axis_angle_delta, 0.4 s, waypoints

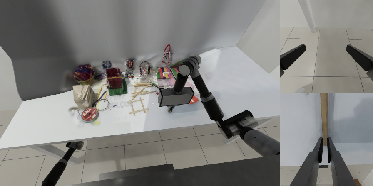R 478 -219 22, 0 0 -100, 0 -100 0, 7. L 654 411 -385, 75 0 -66, 1 -100 1, 82. Base. Head -7 50. Camera 143 -9 611, 63 -7 -77, -12 -99 0

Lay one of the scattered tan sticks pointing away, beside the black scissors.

right position: -0.2 -0.1 -0.5; rotation: 0.08 -0.11 0.99 0.4; gripper: 0.0
left position: 0.0 0.0 0.0; rotation: 0.20 0.47 0.86 0.1
base: 0.0 0.0 0.0
